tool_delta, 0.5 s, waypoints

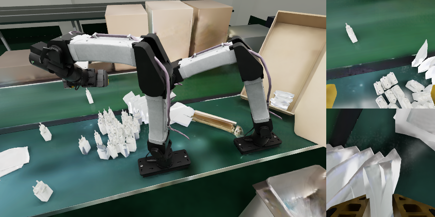R -37 526 610, -28 92 27, 73 39 -56, 19. L -284 350 575, -4 68 73, 100 -1 7, 94. Camera 613, 0 65 76, 100 0 0

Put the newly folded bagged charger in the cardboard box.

R499501502498497500499 L500500500
